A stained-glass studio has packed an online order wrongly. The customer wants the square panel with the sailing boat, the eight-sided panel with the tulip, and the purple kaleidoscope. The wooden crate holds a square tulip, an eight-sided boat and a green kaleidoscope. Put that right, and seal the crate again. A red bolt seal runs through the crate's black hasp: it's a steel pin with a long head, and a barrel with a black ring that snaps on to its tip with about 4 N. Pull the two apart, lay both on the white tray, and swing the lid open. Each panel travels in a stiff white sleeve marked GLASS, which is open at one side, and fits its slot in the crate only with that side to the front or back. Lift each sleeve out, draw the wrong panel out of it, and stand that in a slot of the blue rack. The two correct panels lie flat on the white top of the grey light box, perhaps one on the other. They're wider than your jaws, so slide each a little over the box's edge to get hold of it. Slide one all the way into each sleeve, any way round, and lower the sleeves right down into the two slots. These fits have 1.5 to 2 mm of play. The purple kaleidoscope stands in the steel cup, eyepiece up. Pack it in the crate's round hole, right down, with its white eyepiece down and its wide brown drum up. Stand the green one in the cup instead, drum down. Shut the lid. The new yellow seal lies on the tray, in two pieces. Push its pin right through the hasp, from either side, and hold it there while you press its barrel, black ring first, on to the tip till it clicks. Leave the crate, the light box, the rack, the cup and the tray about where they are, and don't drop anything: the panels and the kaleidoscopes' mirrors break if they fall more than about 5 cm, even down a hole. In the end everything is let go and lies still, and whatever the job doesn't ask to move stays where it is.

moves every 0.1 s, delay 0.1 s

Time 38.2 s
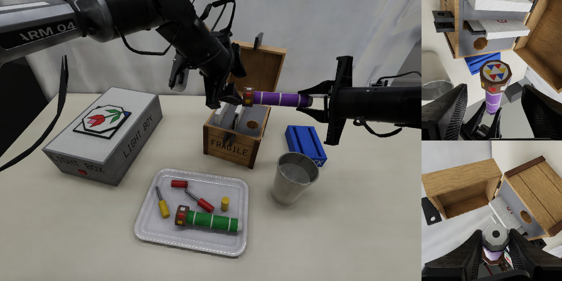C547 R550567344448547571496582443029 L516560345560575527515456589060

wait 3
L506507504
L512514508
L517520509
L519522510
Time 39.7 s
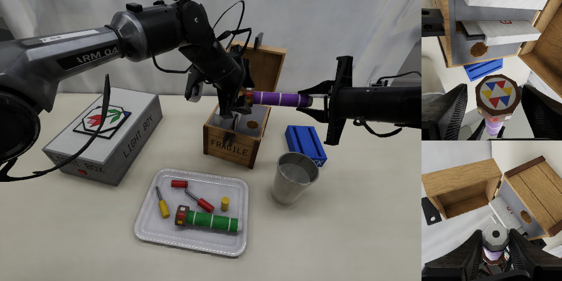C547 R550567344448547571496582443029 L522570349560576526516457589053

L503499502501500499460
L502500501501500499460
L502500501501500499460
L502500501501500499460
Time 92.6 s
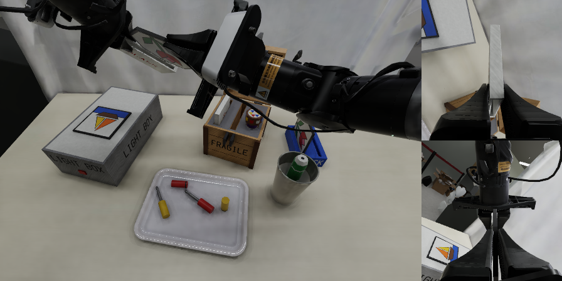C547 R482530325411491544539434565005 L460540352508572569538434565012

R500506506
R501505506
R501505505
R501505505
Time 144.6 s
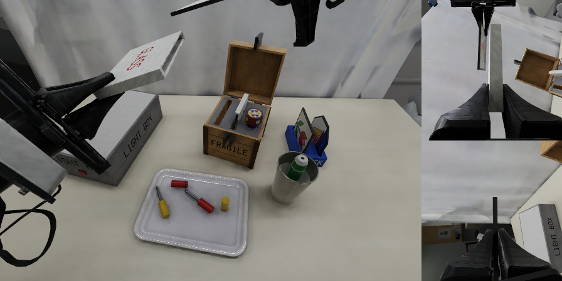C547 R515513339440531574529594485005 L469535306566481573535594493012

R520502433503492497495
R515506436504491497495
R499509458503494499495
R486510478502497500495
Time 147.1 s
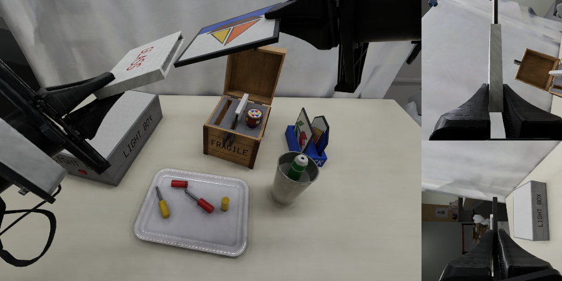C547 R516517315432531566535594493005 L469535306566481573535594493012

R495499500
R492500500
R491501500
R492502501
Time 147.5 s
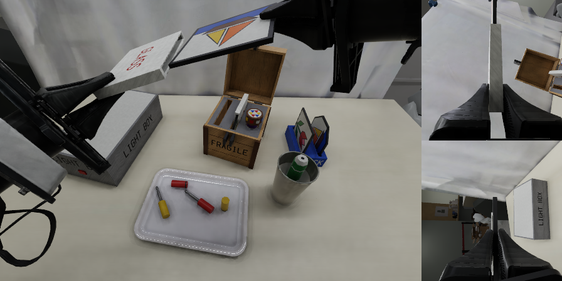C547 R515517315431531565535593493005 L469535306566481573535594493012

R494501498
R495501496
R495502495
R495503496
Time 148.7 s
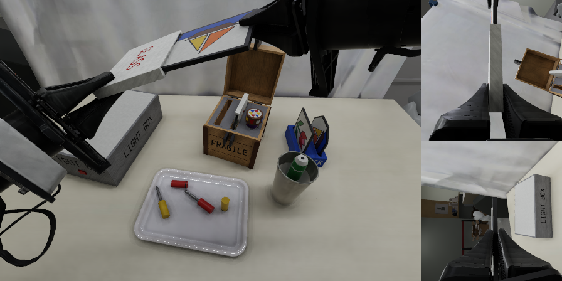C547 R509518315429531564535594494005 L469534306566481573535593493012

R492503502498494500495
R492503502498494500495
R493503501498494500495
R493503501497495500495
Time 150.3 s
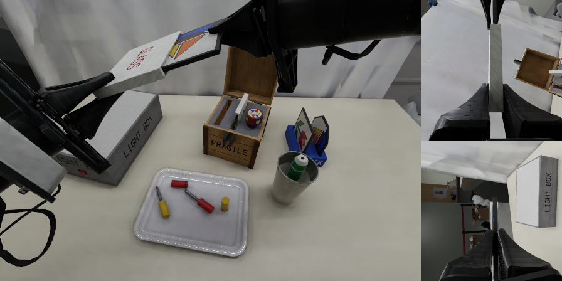C547 R500522319421533552535593493005 L469535306566481573535594493012

R492503500
R492503500
R492503500
R492503500
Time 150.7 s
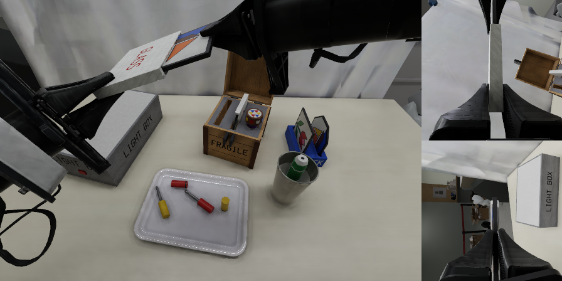C547 R498523319421534552535593493005 L469535306566481573535594493012

R493503500
R492503500
R492503500
R492503500
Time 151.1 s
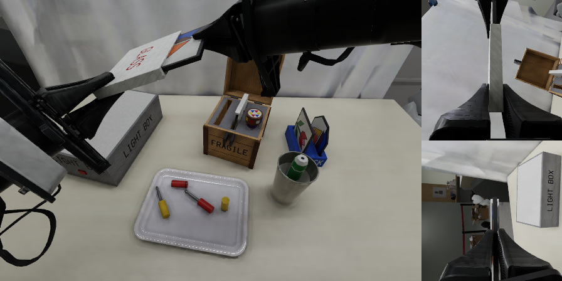C547 R495524319421534552535593493005 L469535306566481573535594493012

R492503500
R492503500
R493502500
R492502500
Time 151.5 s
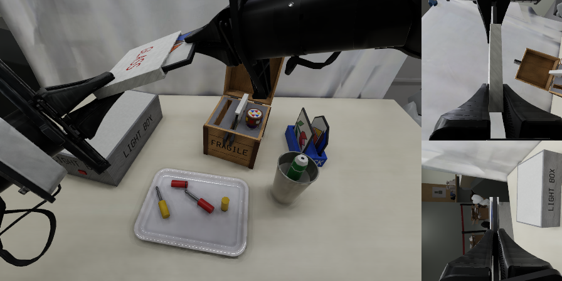C547 R493525319421534552535593493005 L469535306566481573535594493012

R492503500
R492502500
R492503500
R492503500
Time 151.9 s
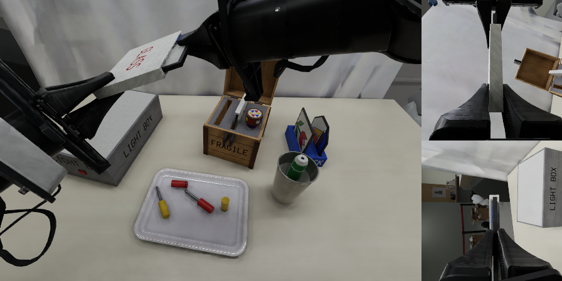C547 R490526319421534552535593493005 L469535306566481573535594493012

R491503500
R492504500
R493504499
R494504498 L502500499
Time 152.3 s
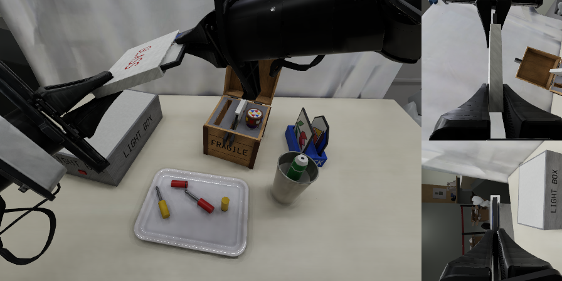C547 R490526320422533553535593494005 L469535307565481574535593493012

R494504498 L502500498
R494504498 L502500498
R494504498 L502500499
R500500500500500500495 L502499499
L502499499
L502499499
L502499499
R499501500500500500521 L502499499
R499500500500500500522 L502499499
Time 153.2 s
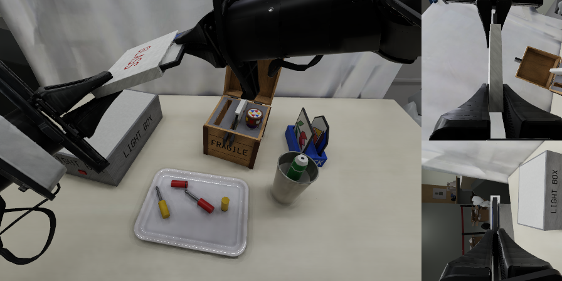C547 R490526320422533553535593494007 L468535307565481574535593493012

R500500500500500500516
L498499502
L497499503
L497499502
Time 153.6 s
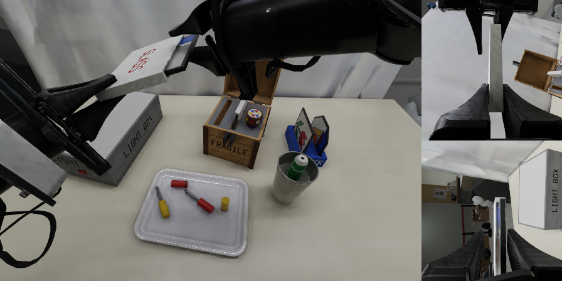C547 R489526320422533553535594493025 L470535306567481572534594493012

L497498502
R519496490 L498498502
R536492480499501499500 L498499501
R552503483497506497500 L512499519488501497490
R559517491494510495500 L525499536476502495490
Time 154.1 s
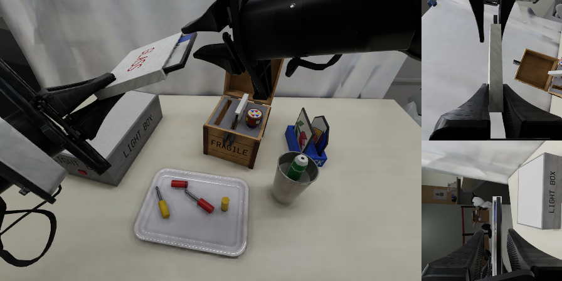C547 R498523317423532555534594493025 L470534307566481573536593492012

R561533498492514494500 L534500547466502492490
R561542500490515493500 L537508549461501492490
R541531498493510495500 L536514547461498492490
R521518497496505497500 L535515545462496492490
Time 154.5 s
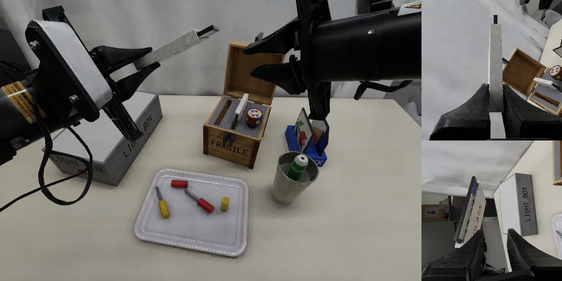C547 R515532317433540563537591482025 L480534322565501576543582462012

R507508497 L533518542463492492490
R503505497 L531519540463490491490
R502504497 L529521536464487492490
R502504497 L527522533464485491490
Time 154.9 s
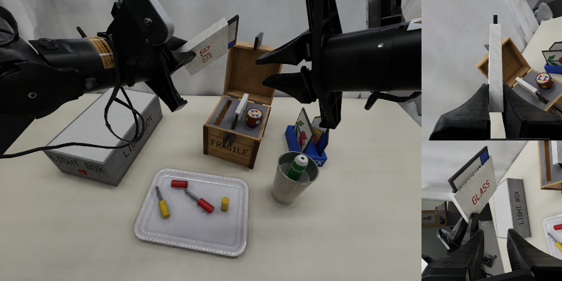C547 R518534317435542564538590479025 L491538337559526576555556438012

R502503497 L523523530466481491490
R501502498 L521524528469479492490
R501502499 L517525525471476492490
L515526521472475492490
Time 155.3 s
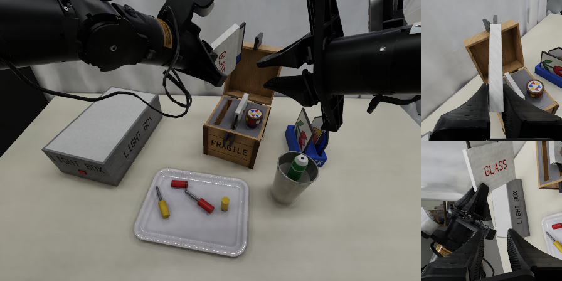C547 R518534317436543564539590479025 L500545348548548574574524437012

L512528516475474493490
L509528512478475494490
L504532506486482497490
L500535502492489500490
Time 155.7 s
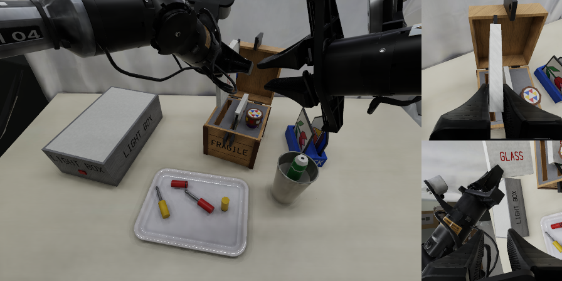C547 R519535317436543563539590478025 L506555354533564569590501456012

L498524500497495502490
L497513499
L498503498
L499499498
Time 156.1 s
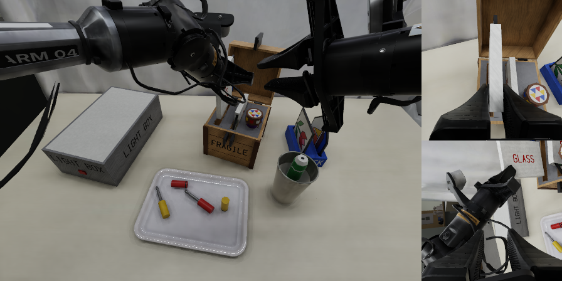C547 R519535317436543564539590478025 L506562355528568568593498464012

L499499498
L499499498
L499499498
L499499498
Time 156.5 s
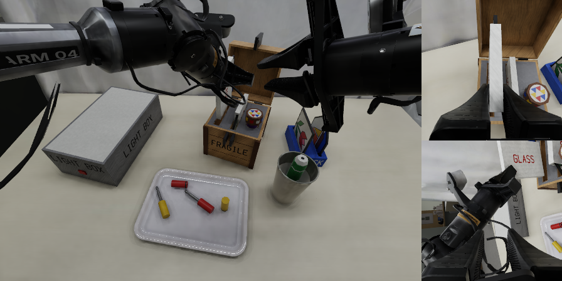C547 R519535317436543564539590479025 L506563354527568568593499463012

L499498499
L499497499
L499497500
L499498500
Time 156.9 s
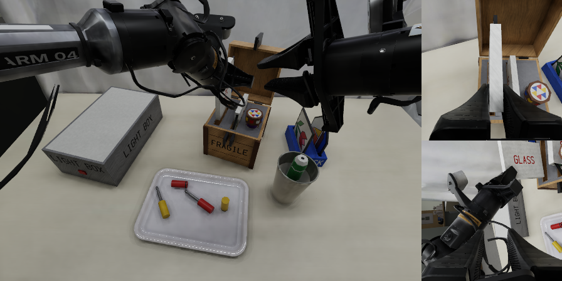C547 R519535317436543564539590479025 L505563354527568568593500463012

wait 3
L500502500
L500504500501500499490
L500504501
L501502501
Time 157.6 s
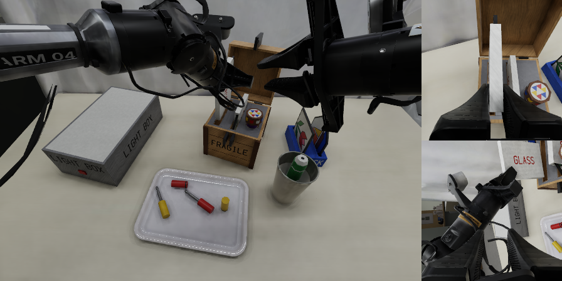C547 R519535317436543564539590479025 L505563354527568568593500463012

hold
hold
L500503500
L500506500
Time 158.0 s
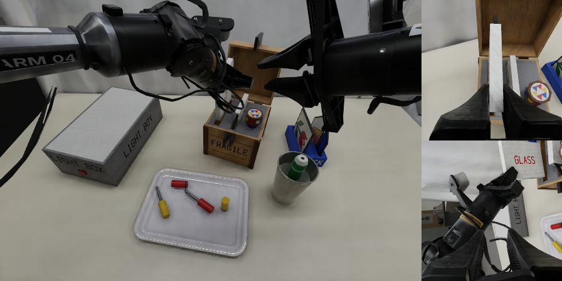C547 R519535317436543564539590479025 L505563354528567569593500463012

L500507500
L500508500
L500508499
L500508499
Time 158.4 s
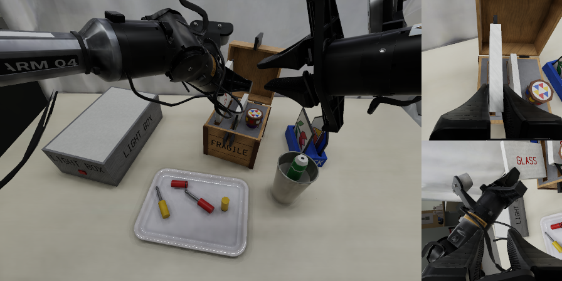C547 R519535317436543564539590479025 L505565354528567569593500463012

L500508498
L500507496
L499506495
L500507496
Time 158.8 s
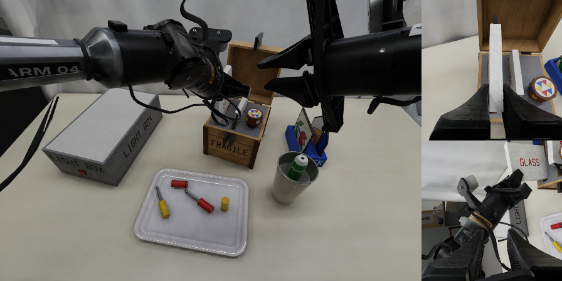C547 R519535317436543564539590479025 L505568353528567569593500463012

L500507498499500500490
L501506499
L501507500498500501490
L502510501
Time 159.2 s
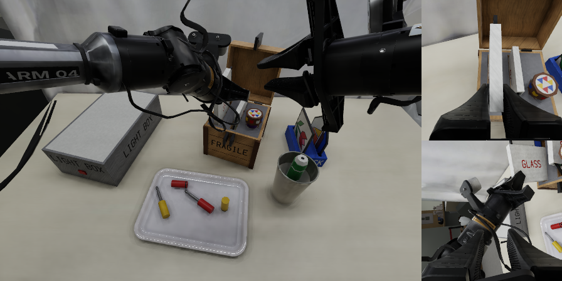C547 R519535317436543564539590479025 L505569352528567569593499463012

L502511502497500501490
L502513503497500502490
L502513505496500502490
L501512505496500502490
L501509504497500501490
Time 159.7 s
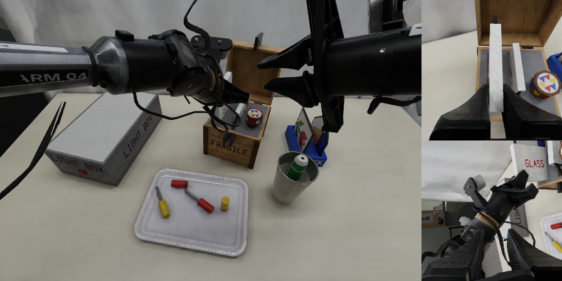C547 R519535317436543564539590479025 L505572353527569567593500463012

L500507502
L500505501
L500505501
L500505501
L500505501
L500504501
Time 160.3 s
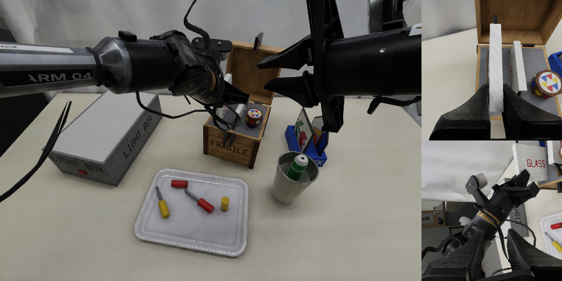C547 R519535317436543564539590479025 L505573353527570566593499463012

L500502501
hold
hold
hold
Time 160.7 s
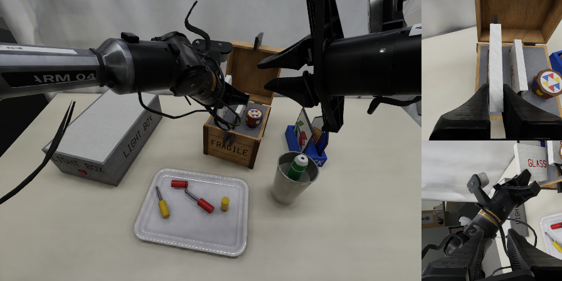C547 R519535317436543564539590479025 L505574354527571566593499463012

hold
R507484495504501500500 L502511505495500502490
R515468491508503500500 L503521509490500504490
R513471492507502500500 L503533507491500504490
R508481496505502500500 L502540503494500502490
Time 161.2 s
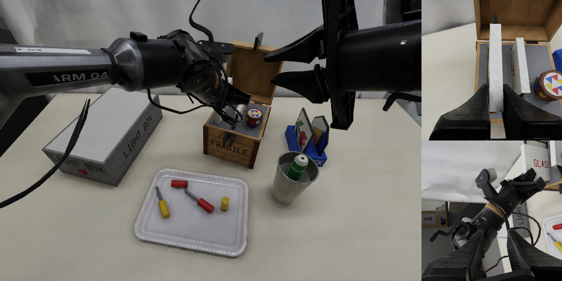C547 R521530315436540566538591482025 L506577356525574562593500463012

R503493500 L500535500
R501498501 L501527500
R501498501 L500515501
R501498501 L500507501
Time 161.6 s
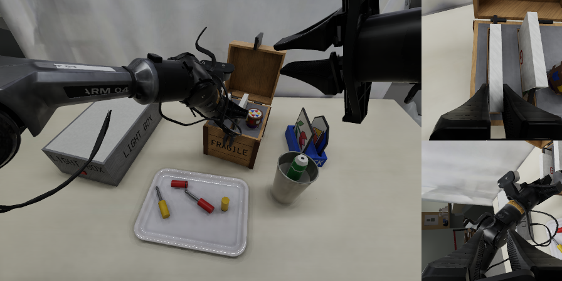C547 R522527314437539567538591483025 L506588356524578558593500463012

R500498501 L499503501501500500516
R500498501 L499503500501500500517
R500497501 L499503500501500500513
R500498501 L498504499
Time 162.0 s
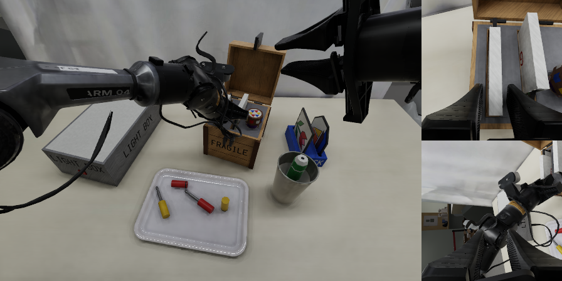C547 R522527314437539568538591483025 L507588356524577559593499463027

L498503499
L499501499
hold
L495484486
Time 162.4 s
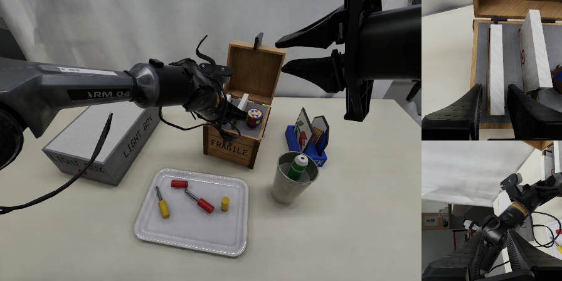C547 R522527314437538568538591484025 L506589356524577560593500463028

L491467474
L502451477502503496500
L516442486505506493500
L527440495507509490500
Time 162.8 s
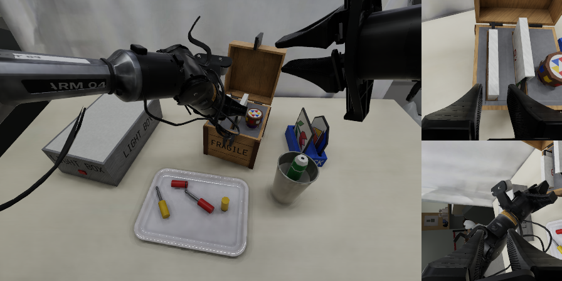C547 R522527314437538568538591484025 L505579351526575561592498462028

L533438499508511489500
L534433499510512488500
L533430497511512487500
L533431496513512487500
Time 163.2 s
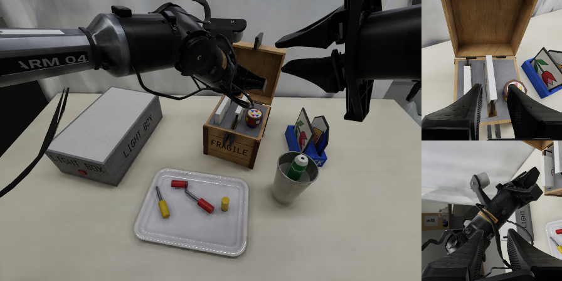C547 R522527314437538568538591484025 L515561351541566563587491452028

L533433496514512486500
L534439497516512485500
L535445499516512485500
L534455502517510485500
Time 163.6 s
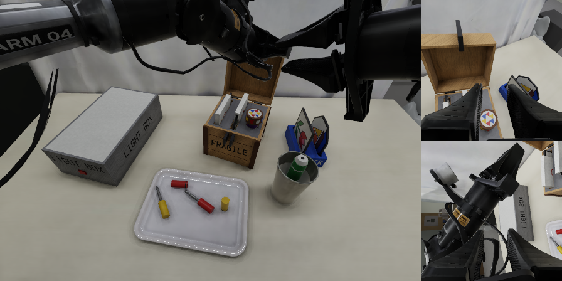C547 R522527314437538568538591484025 L526541352559547565578486439028

L534463506518509485500
L532478511518506485500
L530487515518503486500
L521499523519500486500
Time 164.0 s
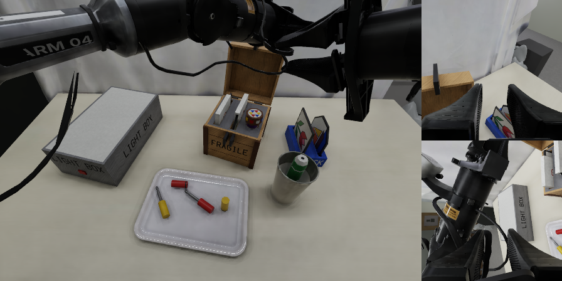C547 R522527314437538568538591484025 L535533354569527567571487431028

L513501516513497490500
L508506520513493491500
L493518529514484493500
L480528539515476494500
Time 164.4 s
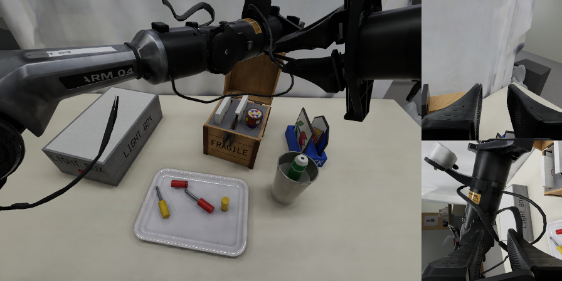C547 R522527314437538568538591484025 L540535361570507571572490431028

L464541540514469499500
L452549538513464503500
L464533525509474504500
L479516512505486502500
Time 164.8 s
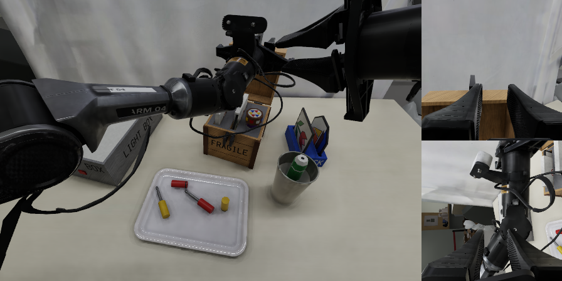C547 R522527314437538568538591484025 L529548373544494590590498456028

L494502502502495501500
L499496499
L500497499
L501498499
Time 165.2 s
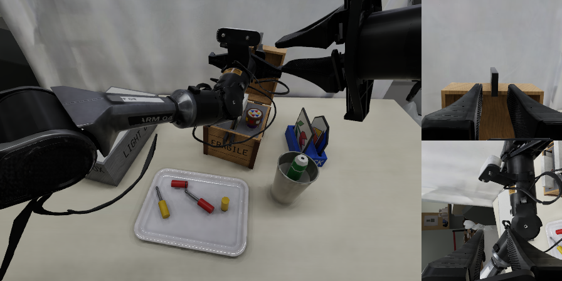C547 R522527314437538568538591484025 L526551375537492593593500463028

L501498499
L501498500
L500498500
L500498500
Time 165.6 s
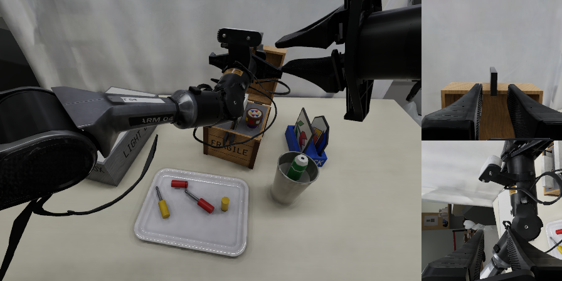C547 R522527314437538568538591484025 L526551375536492593593501463028

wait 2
L505497512
L509495524
L511497529
L509503528
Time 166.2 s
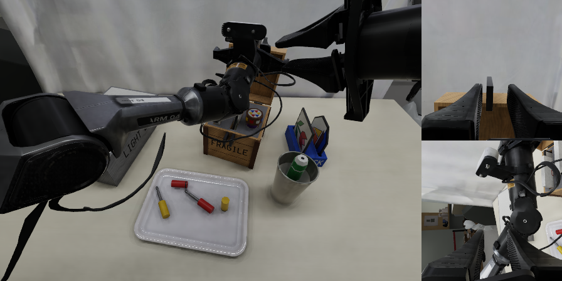C547 R522527314437538568538591484025 L529547378536489593593499464028

L504507522498501502500
L501509514498501502500
L500508508
L500507505
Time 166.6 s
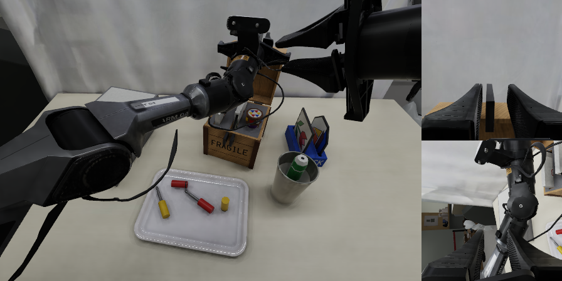C547 R522527314437538568538591484025 L531548384536489593593500464028

L500506504498501501495
L499506503498501501495
L499506503498501501493
L499505503498500501493
